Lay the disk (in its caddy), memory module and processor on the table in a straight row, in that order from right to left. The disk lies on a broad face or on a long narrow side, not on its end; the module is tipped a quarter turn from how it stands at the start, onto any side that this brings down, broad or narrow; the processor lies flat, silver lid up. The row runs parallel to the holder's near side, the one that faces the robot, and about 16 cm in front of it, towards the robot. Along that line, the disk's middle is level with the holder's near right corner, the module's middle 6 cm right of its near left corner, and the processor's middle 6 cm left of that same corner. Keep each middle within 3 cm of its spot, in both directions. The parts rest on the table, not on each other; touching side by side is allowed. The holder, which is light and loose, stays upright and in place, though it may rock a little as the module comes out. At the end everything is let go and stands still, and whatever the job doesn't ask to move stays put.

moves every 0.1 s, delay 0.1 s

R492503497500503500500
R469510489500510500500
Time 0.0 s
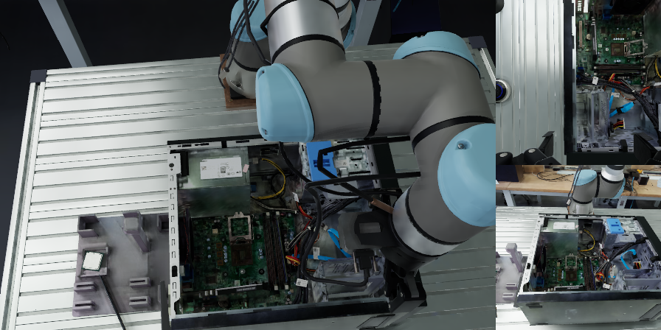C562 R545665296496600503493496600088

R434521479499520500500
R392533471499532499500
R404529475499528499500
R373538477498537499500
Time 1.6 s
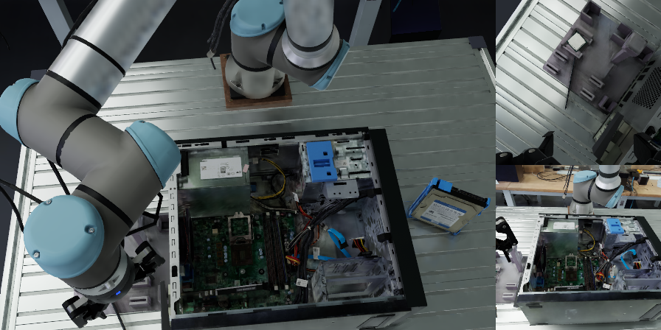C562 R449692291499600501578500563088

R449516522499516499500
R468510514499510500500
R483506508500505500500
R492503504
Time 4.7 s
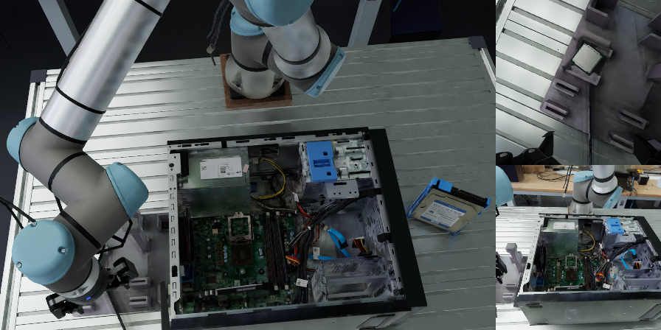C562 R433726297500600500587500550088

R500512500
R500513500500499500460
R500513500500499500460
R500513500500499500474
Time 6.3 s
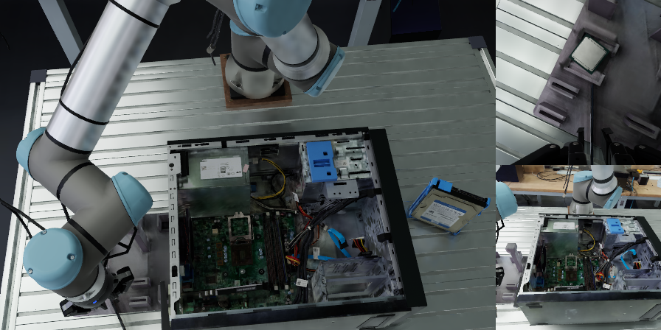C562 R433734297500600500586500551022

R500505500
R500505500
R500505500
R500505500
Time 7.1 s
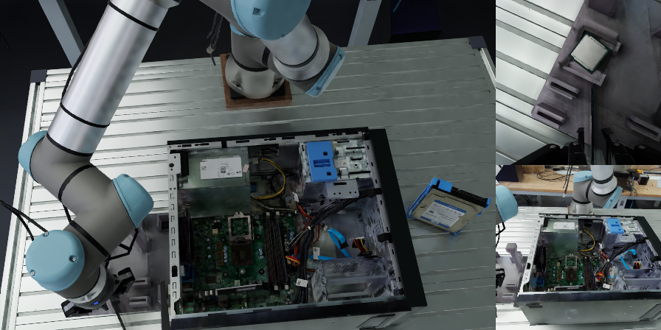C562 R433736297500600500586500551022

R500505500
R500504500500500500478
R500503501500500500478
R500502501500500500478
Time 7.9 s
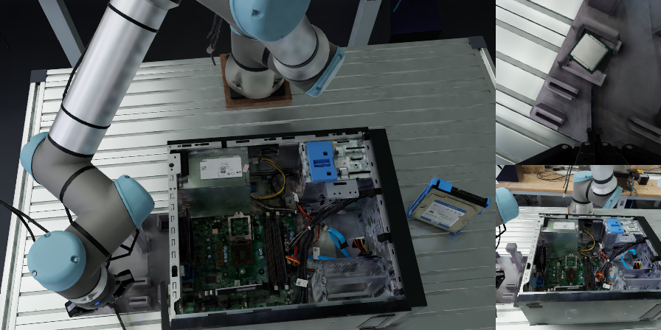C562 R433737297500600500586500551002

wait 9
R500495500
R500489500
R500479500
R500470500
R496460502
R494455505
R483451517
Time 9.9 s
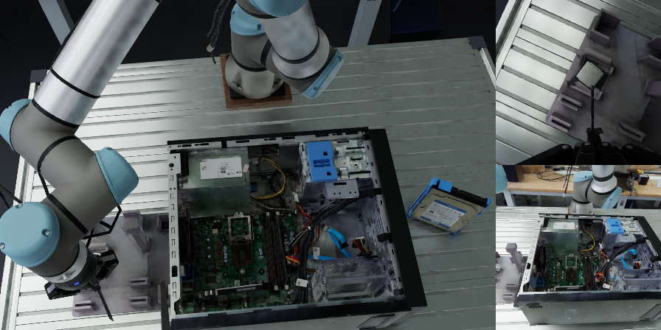C562 R428720303500600501586500551002

R460451542
R471464531
R481475520
R489485511
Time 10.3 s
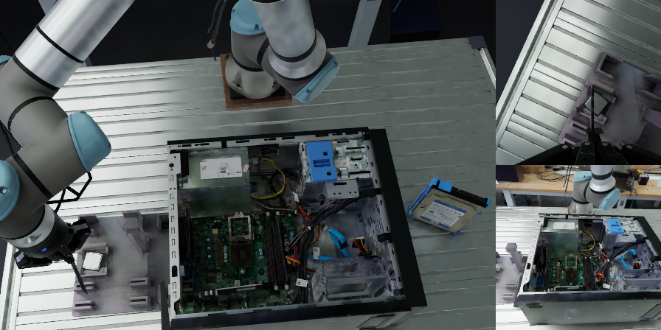C562 R418709312500600501586500551002

R494491505
R497494502
R498495501
R499496500
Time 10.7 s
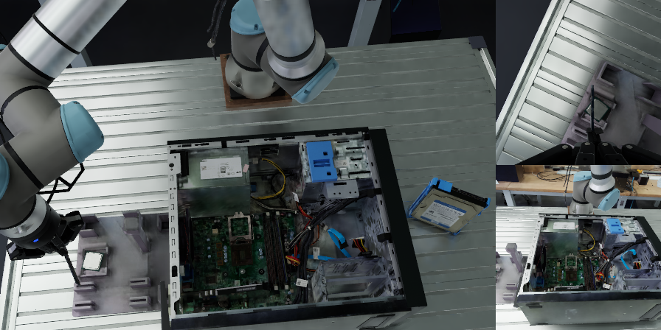C562 R416707314500600500586500551002

R499497500
hold
hold
hold
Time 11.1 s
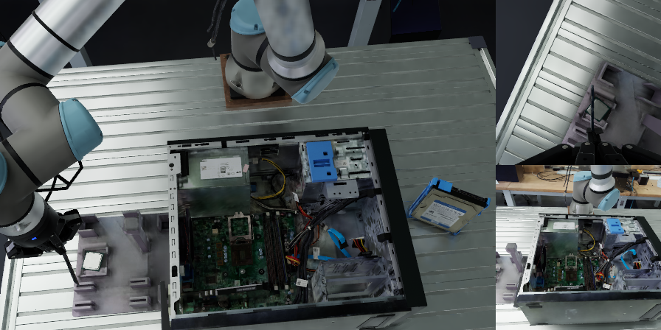C562 R416706314500600500586500551002

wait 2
R500508512502501497498
R500525546506506490498
R505547593511512480498
R519565640516520467498
R520555622514517471498
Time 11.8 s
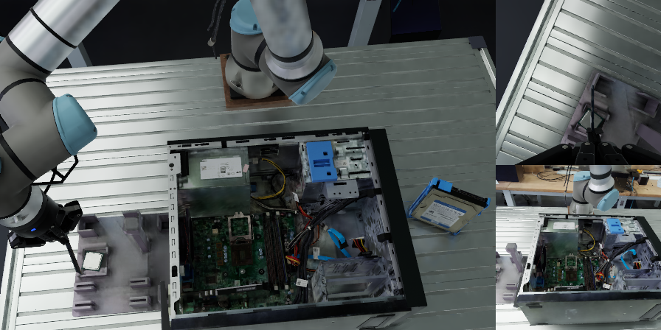C562 R415711324507600505588492547002

R540556641514522463498
R536538603509517472498
R556536614509521466498
R571529613507523462498
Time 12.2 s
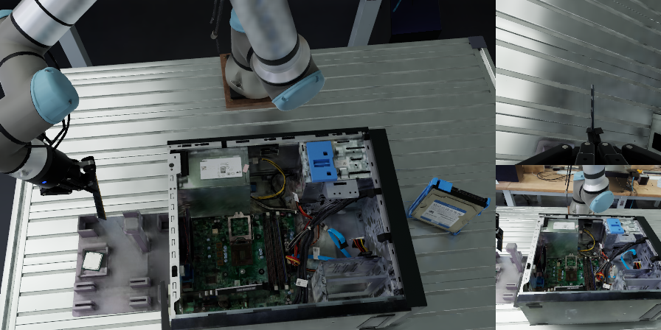C562 R420725355535593513588463529002

R561521588505519469498
R566514578503519469498
R555507557501515475498
R541504538500511482498
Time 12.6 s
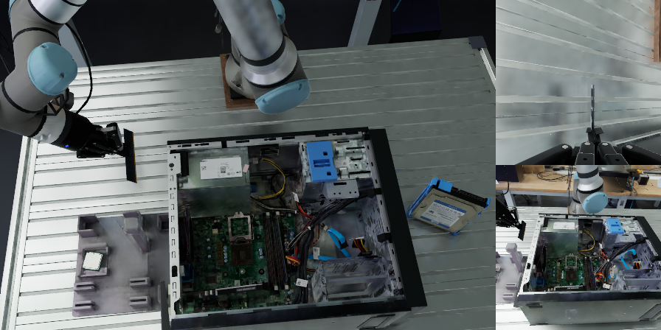C562 R434730379560579511578439512002

R527502523500507488498
R515501512500504494498
R508500506500502497498
R504500503
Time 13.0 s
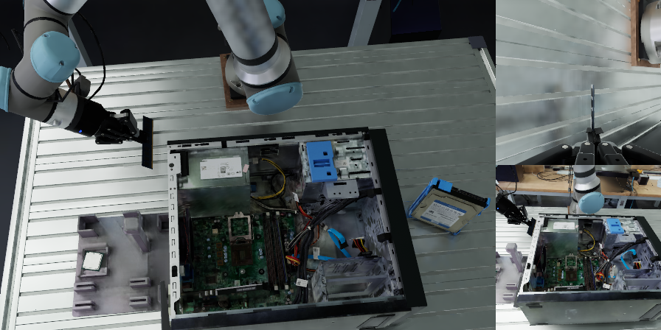C562 R441731387570571506571430506002

R503500501
hold
hold
hold
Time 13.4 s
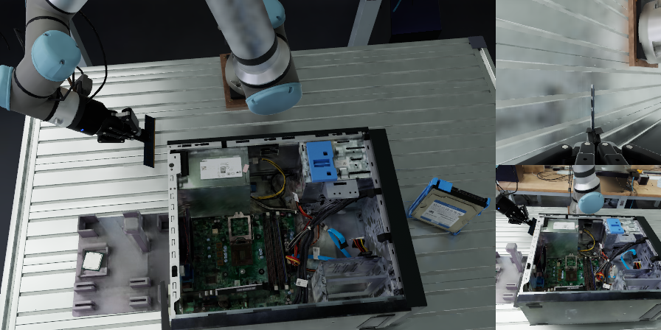C562 R442731387570571506571429506002

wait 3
R499506500
R499511500
R499516500
R500520500
R500519500
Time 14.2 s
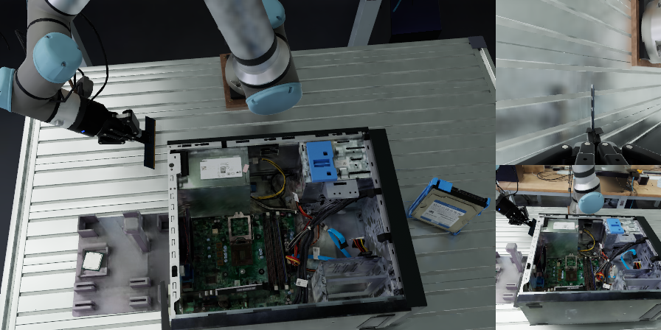C562 R442733387570571506571430506002

R500518500
R501514500
R501511500
R501507500500500500514
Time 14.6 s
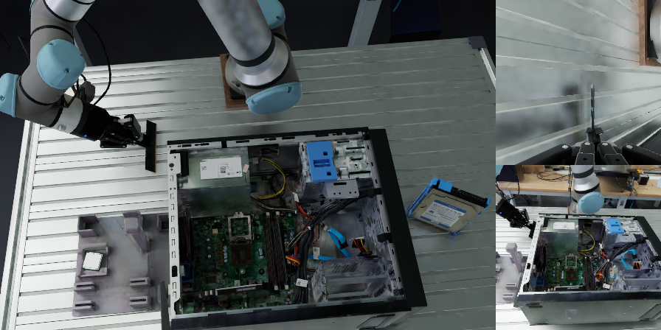C562 R442737387570571506571430506002

R501504500500500500508
R497501500500500499513
R493499500500500499513
R488496500500500499506
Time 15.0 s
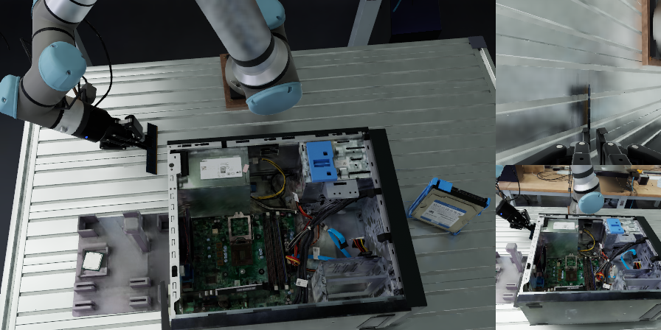C562 R442738387570571506571430506012

R484493500500500500506
R486481498500500504511
R490469495500500508509
R496458479500500514518
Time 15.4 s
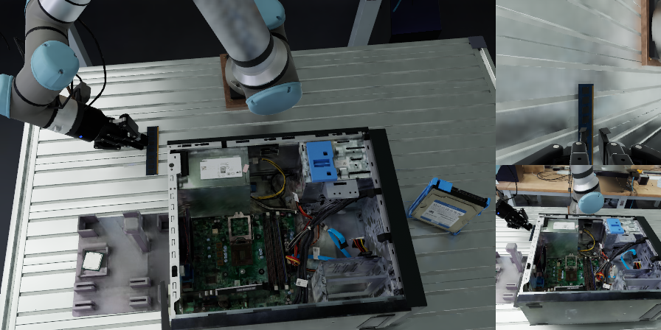C562 R439736387570571506571430506017

R501450464499500518518
R505447449499500521522
R509446440499500523521
R509450439499500522520
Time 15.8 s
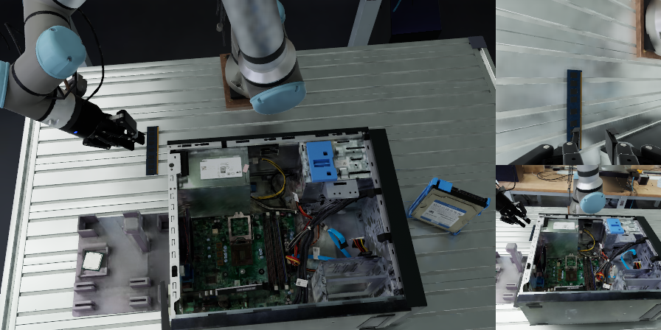C562 R439725379560580505580440507034

R509453441499500521518
R506465456499500515510
R504477471499500510507
R502487484499500506500
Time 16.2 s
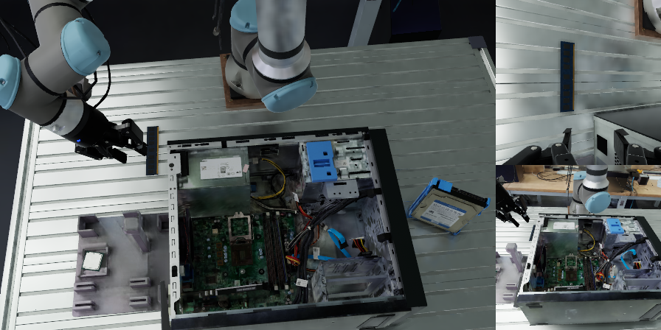C562 R442714366545589504589454508052

R500493492
R500496496
R499498498
hold
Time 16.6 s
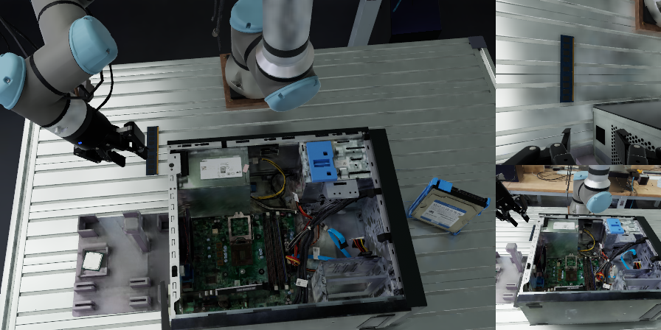C562 R442712363542591504590458508053

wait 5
R495504496501500501500
R483511483502500506500
R466522463503501512500
R450534439503501520500
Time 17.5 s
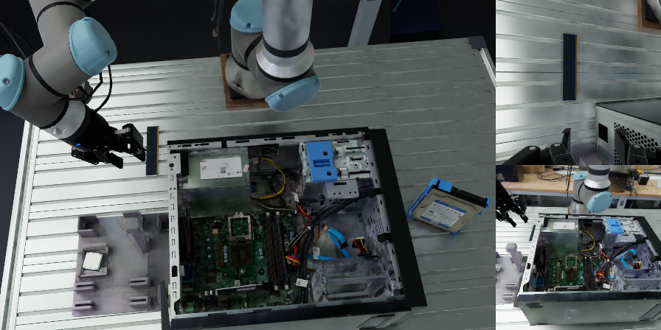C562 R441713361540592504591460508053

R440543415503502526500
R439549396501503530500
R454539415500502524500
R462538411497503523500
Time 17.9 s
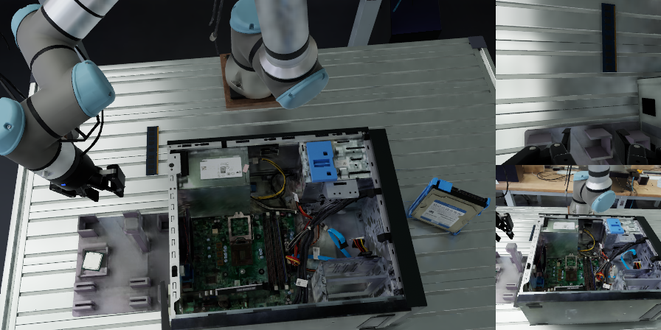C562 R428722343522597505597478506053

R472534417496503520500
R479528430496503517500
R487520449497502512500
R493512469498501507500
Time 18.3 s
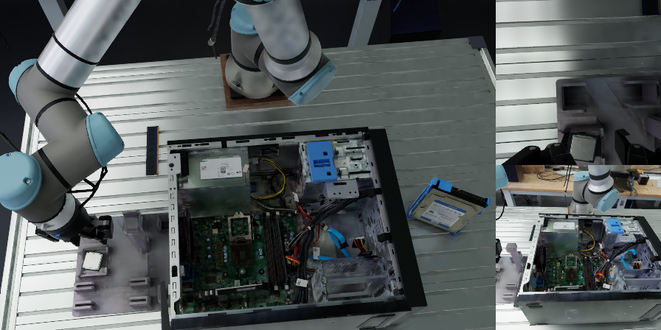C562 R421730324505600502600495504053

R497507483499501504500
R499503492
R500502496
hold
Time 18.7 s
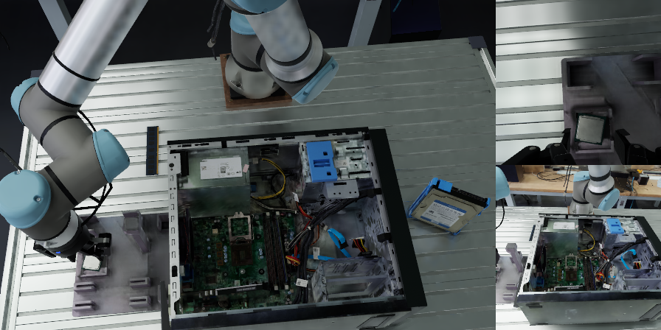C562 R420732318500600500600500503053

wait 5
R500501501
R500502501
R500503501
R500504501
R500504501
R500505501
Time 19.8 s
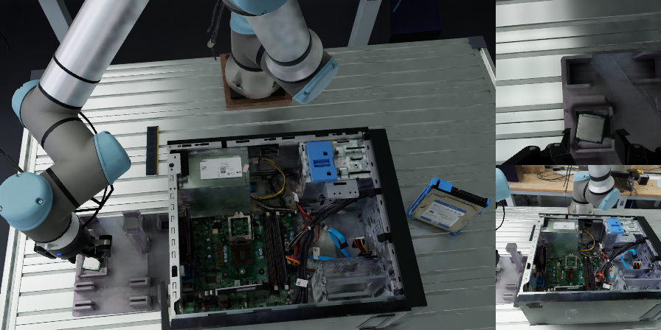C562 R420733317500600500600500503053

R500504501
R500504501
R500504501
R500505501
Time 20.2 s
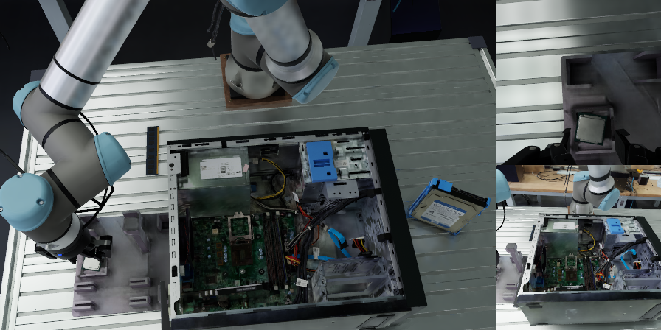C562 R420733317500600500600500503053

R500505501
R500505501
R500505501
R500504501
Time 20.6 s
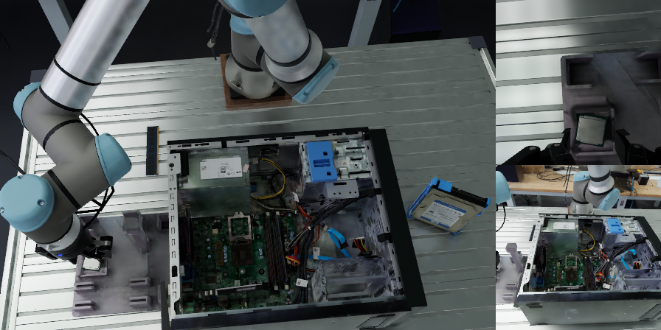C562 R419734317500600500600500503053

R500504501
R500504501
R500505501
R500505500
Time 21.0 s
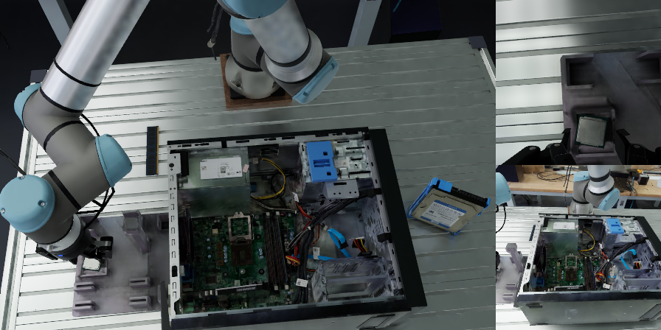C562 R419735317500600500600500503053

R501505500
R501505501
R501504501
R501504501
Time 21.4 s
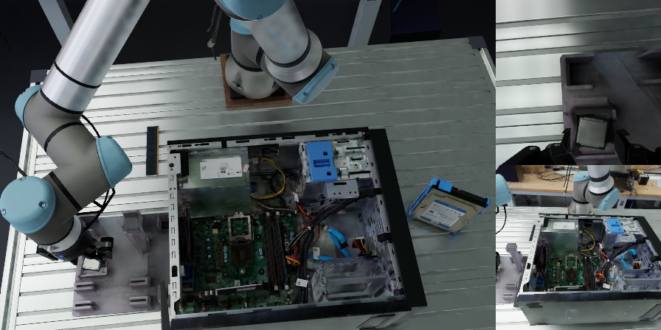C562 R419736317500600500600500503053

R500504501
R500505500
R500505500
R500505500
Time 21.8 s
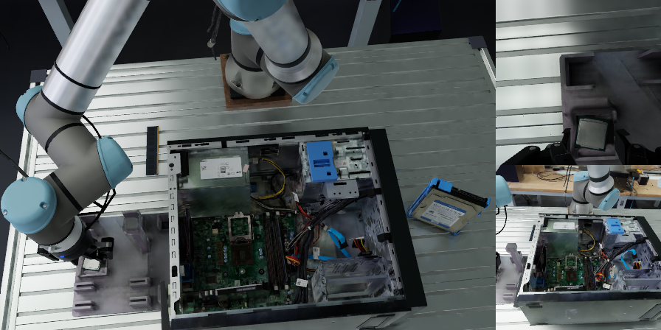C562 R419737318500600500600500503053

R501505501
R501504501
R501504501
R501504501
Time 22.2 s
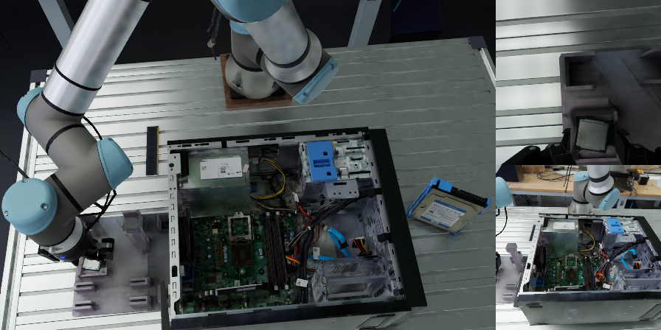C562 R419738318500600500600500503053

R500505500
R500505500
R500505500
R501504500
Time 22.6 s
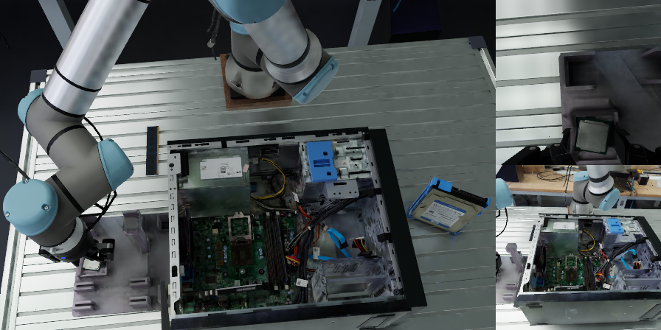C562 R419739318500600500600500503053

R501503501
R501502501
hold
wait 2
R500500500500499500477
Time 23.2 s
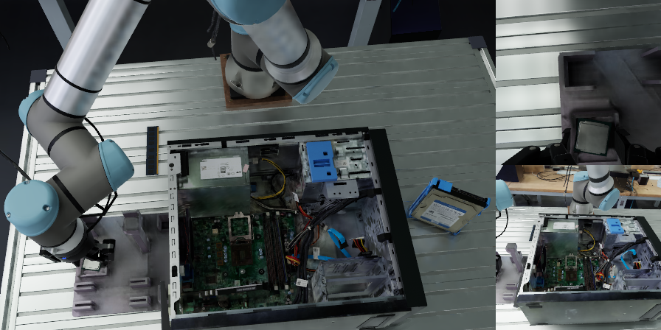C562 R419740318500600500600500503053

R500500500500499500477
R500500500500499500477
hold
R500500500500500500488
